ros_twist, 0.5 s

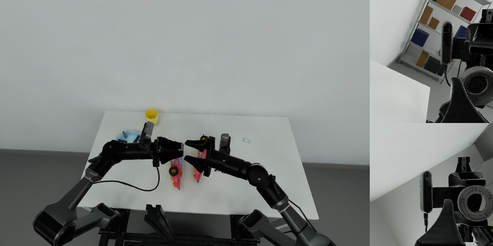R 163 -35 435, 36 92 -16, -47 3 -88, 55. L 168 -1 432, 8 -100 0, -89 -7 46, 37. Camera -134 -39 1023, 57 3 -82, 5 -100 -1

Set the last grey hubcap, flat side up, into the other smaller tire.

right_twist: {linear: {x: 0.009, y: 0.022, z: -0.004}, angular: {x: -0.01, y: -0.02, z: 0.01}}
right_gripper: {position: 0.056}
left_twist: {linear: {x: 0.000, y: 0.000, z: 0.000}, angular: {x: 0.00, y: 0.00, z: 0.00}}
left_gripper: {position: 0.026}
